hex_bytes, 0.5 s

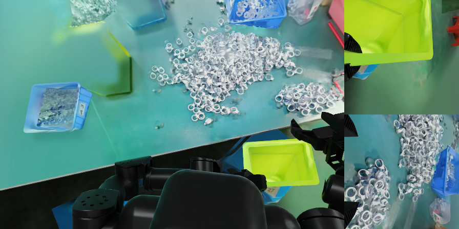R 361 793 214, -15 61 78, 98 -2 20, 94. L 237 979 -19, 75 66 -3, -1 -4 -100, 12. Camera 909, -13 95 29, 99 14 0

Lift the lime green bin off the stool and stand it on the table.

80080080080080080000085D82977D79180A7AAFFF
